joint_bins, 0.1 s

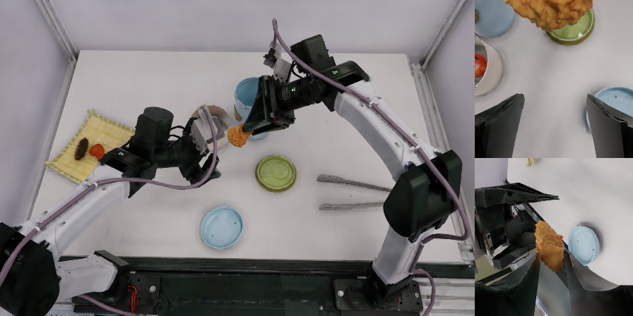R joints 28 102 98 -49 -41 27, 308 -3 249, 9 79 -61, 30 -60 -74, 25. L joints -28 69 46 -13 30 20, 266 84 171, 40 -76 -51, -89 -46 -1, 65. Camera -175 13 945, 50 2 -87, 2 -100 0

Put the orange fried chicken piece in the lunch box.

128 132 137 125 135 124 54 137 129 130 121 131 132 167
